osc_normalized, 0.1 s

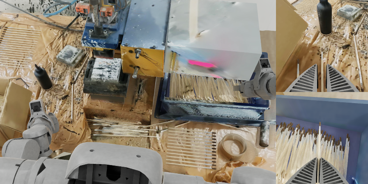R 654 -339 64, 51 29 -81, 30 -94 -15, 4. L 456 374 32, 65 27 -71, 38 -93 0, 18. Camera -172 -56 1147, 57 7 -82, 12 -99 0

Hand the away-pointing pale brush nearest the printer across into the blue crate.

[-0.002, 0.003, 0.000, 0.000, 0.000, 0.000, 0.99, 0.003, -0.001, 0.002, 0.000, 0.000, 0.000, 0.67]
